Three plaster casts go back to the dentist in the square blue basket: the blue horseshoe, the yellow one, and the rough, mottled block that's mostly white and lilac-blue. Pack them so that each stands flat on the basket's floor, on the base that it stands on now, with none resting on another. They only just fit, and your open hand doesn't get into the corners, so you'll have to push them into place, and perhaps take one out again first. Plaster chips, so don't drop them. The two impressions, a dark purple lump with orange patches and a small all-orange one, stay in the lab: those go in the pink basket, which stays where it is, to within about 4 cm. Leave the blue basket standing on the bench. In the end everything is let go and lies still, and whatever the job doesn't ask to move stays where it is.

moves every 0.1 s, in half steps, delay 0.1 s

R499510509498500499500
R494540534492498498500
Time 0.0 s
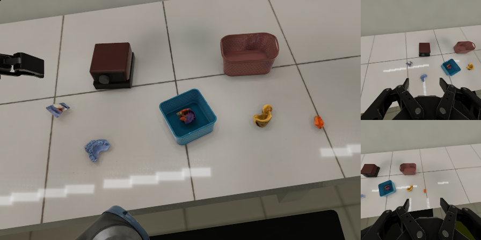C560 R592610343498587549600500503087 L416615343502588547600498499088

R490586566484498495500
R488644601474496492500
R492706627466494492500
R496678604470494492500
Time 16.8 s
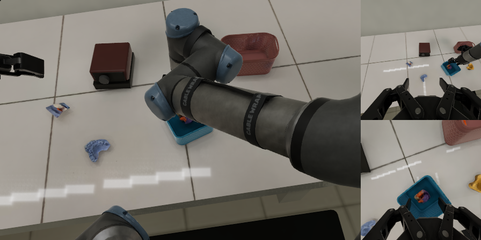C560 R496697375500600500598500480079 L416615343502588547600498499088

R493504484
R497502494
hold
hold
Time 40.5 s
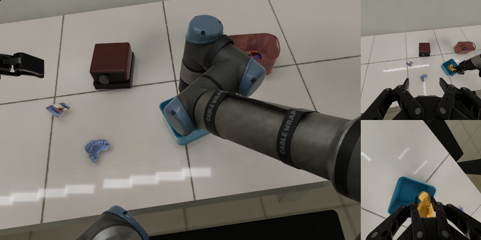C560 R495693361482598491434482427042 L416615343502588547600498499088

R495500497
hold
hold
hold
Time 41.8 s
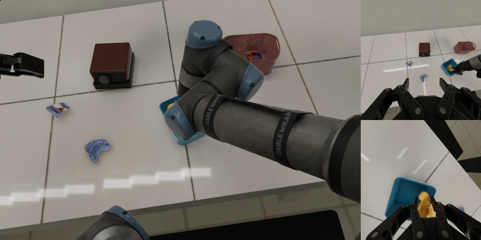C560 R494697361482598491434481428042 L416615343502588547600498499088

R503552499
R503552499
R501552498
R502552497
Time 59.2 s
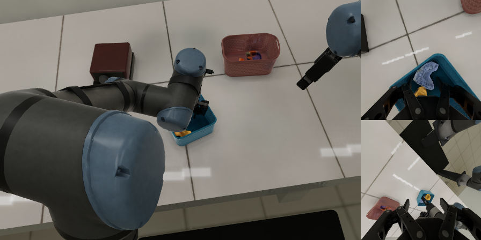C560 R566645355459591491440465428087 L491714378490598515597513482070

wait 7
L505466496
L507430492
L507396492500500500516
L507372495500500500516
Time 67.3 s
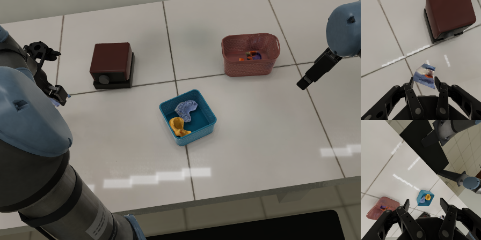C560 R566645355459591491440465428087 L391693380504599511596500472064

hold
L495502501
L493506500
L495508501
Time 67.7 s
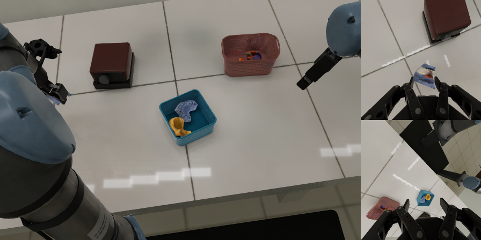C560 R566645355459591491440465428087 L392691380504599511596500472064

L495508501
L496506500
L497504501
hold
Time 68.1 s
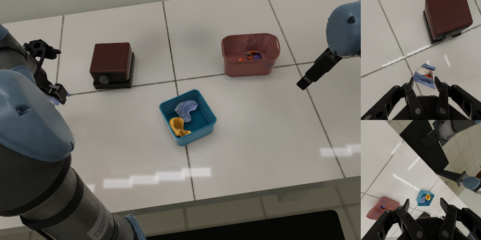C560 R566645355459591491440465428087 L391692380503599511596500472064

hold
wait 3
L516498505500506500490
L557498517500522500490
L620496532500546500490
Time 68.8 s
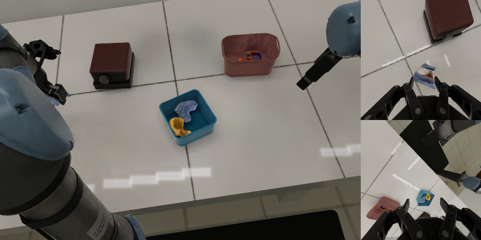C560 R566645355459591491440465428087 L392692380504599511596500471064

L694494545500574500490
L766494547500602500490
L726496536500586500490
L771496522500600500490
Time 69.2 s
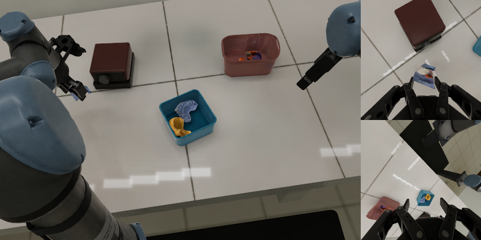C560 R566645355459591491440465428087 L415691386507599509581500442064

L702496510500574500490
L752496495500592500490
L795494473500610500490
L744496472500592500490
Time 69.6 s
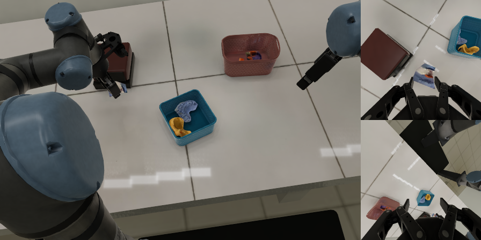C560 R566645355459591491440465428087 L444691387510599506555500417064

L775494448500602500490
L699496455500574500490
L720496435500584500490
L722496420500586500490
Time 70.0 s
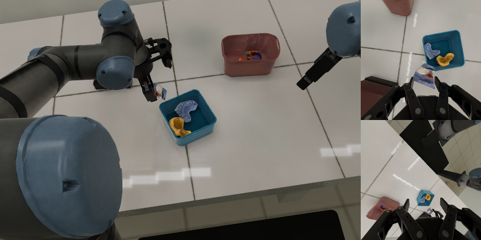C560 R566645355459591491440465428087 L474690382511599502520500402064

L714496413498584499490
L677496422498570499490
L621498443498548499490
L572500463500530500490
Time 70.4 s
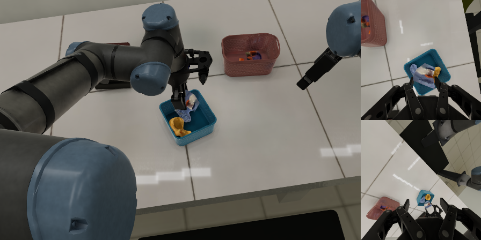C560 R566645355459591491440465428087 L496690374512599499490500401064

L537500480500516500490
L519500490500508500490
L509500496
L504502498
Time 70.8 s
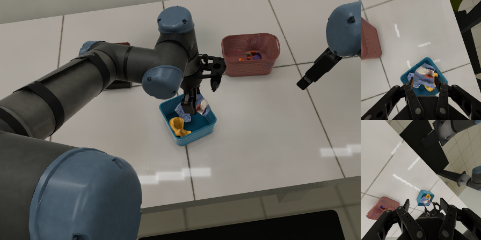C560 R566645355459591491440465428087 L502689370512599498481500402064

hold
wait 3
L499512502
L499524502
L499534502
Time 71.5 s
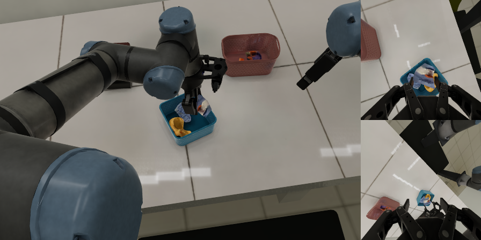C560 R566645355459591491440465428087 L503690370512599497480500402064

L499542502
L500546500
L500548500
L500544500
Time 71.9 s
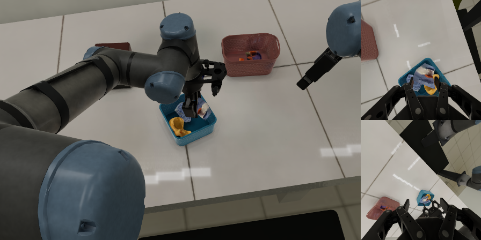C560 R566645355459591491440465428087 L503695370512599497480500402064

L500546500
L500546500
L500546500
L499548502
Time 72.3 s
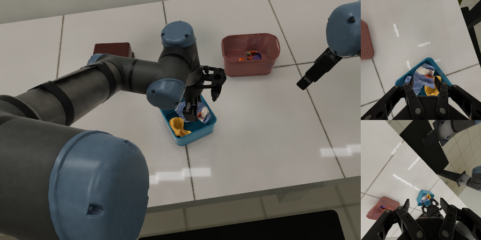C560 R566645355459591491440465428087 L503701370512599497480500402064

L499548502
L499550502
L500546500
L500534500
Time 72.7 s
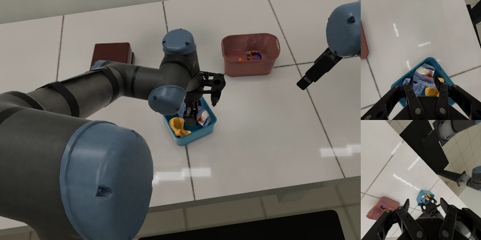C560 R566645355459591491440465428087 L503707370512599497480500402064

L500522500
L500512500500498500514
L500506500500498500506
L500502500500498500506
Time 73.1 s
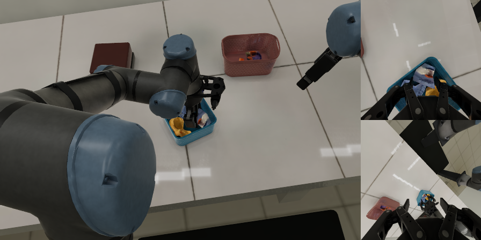C560 R566645355459591491440465428087 L503710370512599497480500402064

L500500500500498500506
L500498500
hold
hold
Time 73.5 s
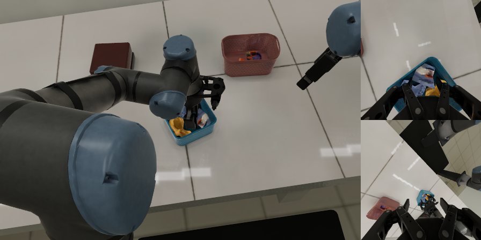C560 R566645355459591491440465428087 L503710370512599497481500402069

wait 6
L500458504
L501420510
L499382509500500500518
L500358507500500500518
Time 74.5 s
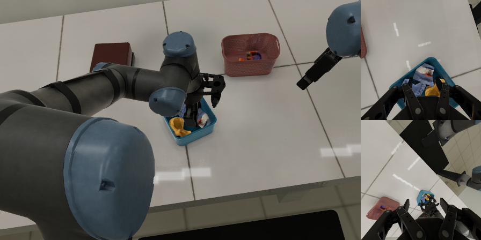C560 R566645355459591491440465428087 L503704371512599497481500402069

L500344504500500500518
L499338502500500500518
L498376499
L498416499
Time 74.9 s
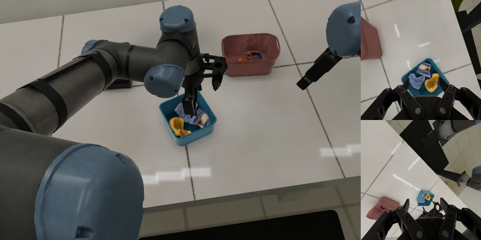C560 R566645355459591491440465428087 L503685371512599497481500402087

L498452499
L498478499
L500490500
hold
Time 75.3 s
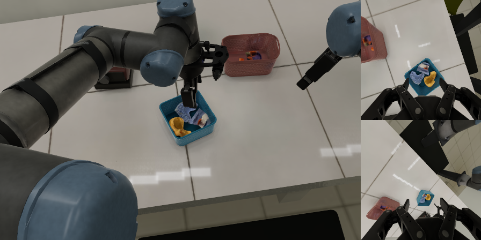C560 R566645355459591491440465428087 L503680371512599497481500402087

hold
hold
hold
hold
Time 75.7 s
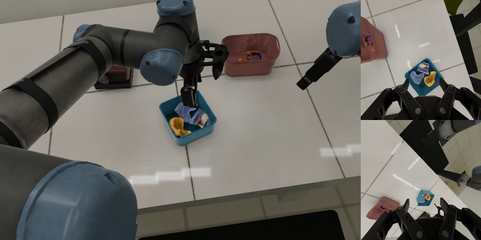C560 R566645355459591491440465428087 L503679371512599497481500402087

hold
hold
hold
hold
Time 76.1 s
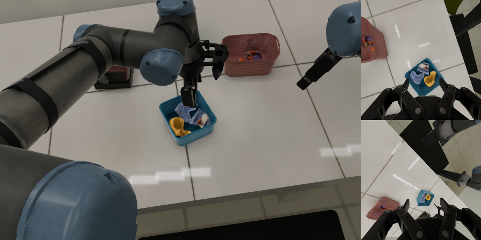C560 R566645355459591491440465428087 L503679371512599497481500402087

hold
hold
hold
hold
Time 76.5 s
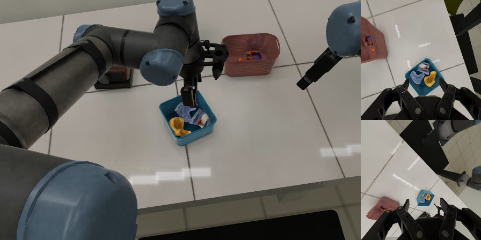C560 R566645355459591491440465428087 L503679371512599497481500402087

hold
hold
hold
hold
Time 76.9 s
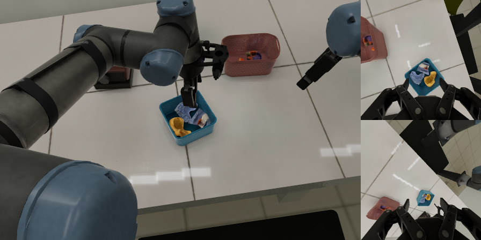C560 R566645355459591491440465428087 L503679371512599497481500402087

done
